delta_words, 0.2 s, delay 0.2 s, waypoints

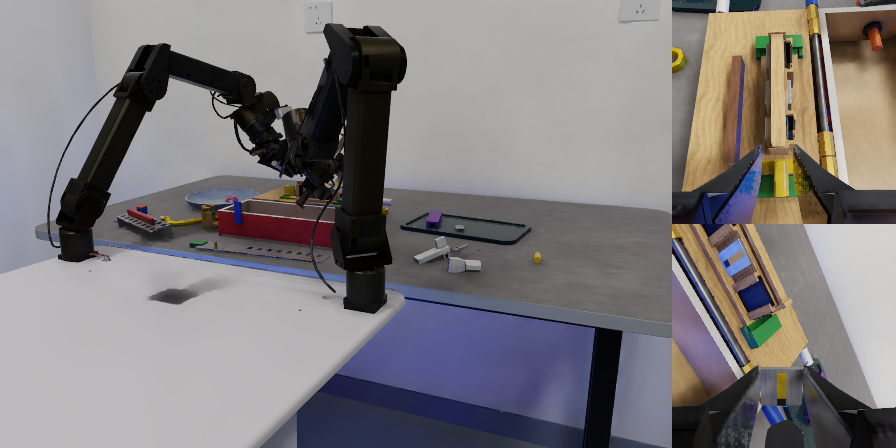R -5 246 1275, 30 44 85, 58 -79 20, 27. L -110 248 1416, 61 75 -26, -43 4 -90, 20. Camera 371, 0 26 97, 100 1 0

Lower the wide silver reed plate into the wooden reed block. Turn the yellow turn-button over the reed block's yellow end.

R left 7 up 16 away 35 tipaway 21 cw 11 tipleft 18 close 27 L right 4 up 7 near 7 tipnear 4 ccw 1 tipright 4 open 1
